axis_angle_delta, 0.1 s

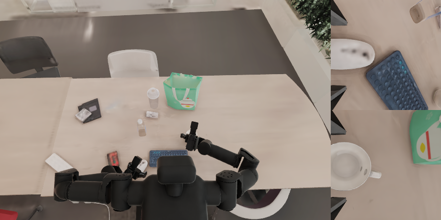R 439 -158 85, 55 -13 -83, -23 -97 1, 107. L 225 205 32, 48 -31 -82, -54 -84 0, 102. Camera -124 45 1414, 51 -1 -86, 0 -100 1

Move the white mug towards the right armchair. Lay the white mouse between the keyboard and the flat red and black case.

right position: -0.7 0.1 3.4; rotation: 0.26 -0.92 0.31 0.3
left position: -0.3 0.4 3.2; rotation: 0.14 -0.93 0.33 0.2; gripper: 10.6
